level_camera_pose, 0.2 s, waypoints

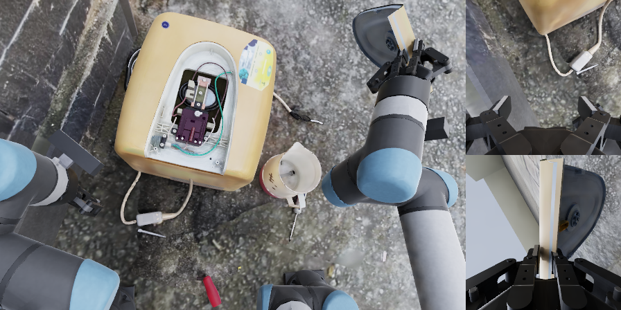R 403 404 297, 44 20 88, -49 87 6, 13. L -224 642 52, -1 100 0, 79 0 -62, 85. Camera 957, 16 96 21, 99 -17 0
R601601324544520588451587506013 L444661263499600500579500438085

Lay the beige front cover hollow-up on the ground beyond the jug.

R628606320554526580438577517000
